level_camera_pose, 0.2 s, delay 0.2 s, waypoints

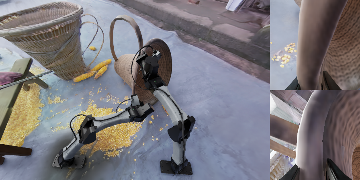R 57 394 616, -13 -12 99, 58 79 17, 27. L 22 707 466, -12 41 90, 93 -27 24, 21. Camera 900, 2 77 63, 100 -2 0
R514599404487488599558579517027 L506677367488541590593473524021

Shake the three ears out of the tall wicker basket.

R514599403488489599556581516066 L510678364497548588590463523000
